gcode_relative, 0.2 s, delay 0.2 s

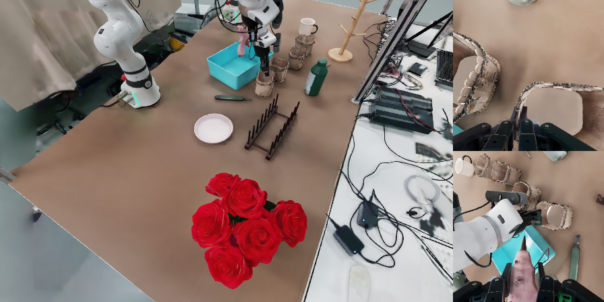R 486 -297 354, -17 55 -82, 41 -72 -56, 34. L 510 -117 84, 30 9 -95, 28 -96 0, 6. Camera 826 -1098 776, -30 50 -81, 87 49 -2

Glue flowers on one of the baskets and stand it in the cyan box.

T1 G91 G1 X0.0 Y0.0 Z0.0 A0.0 B0.0 C0.0 S0.2
T2 G91 G1 X2.4 Y6.8 Z13.4 A-2.4 B-0.5 C-6.8 S0.1
